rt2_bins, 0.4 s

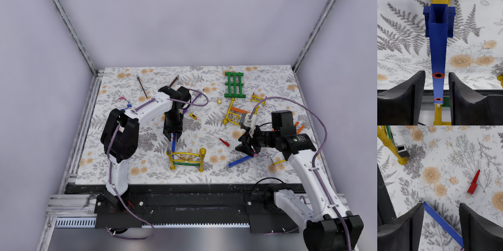R 193 -171 177, 32 77 -55, 92 -39 -2, 40. L 272 94 73, -4 1 -100, -7 -100 -1, 27. Camera -180 10 949, 51 2 -86, 0 -100 -2

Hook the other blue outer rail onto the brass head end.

0 120 70 101 47 159 113 134 128 128 128 127 128 128 171
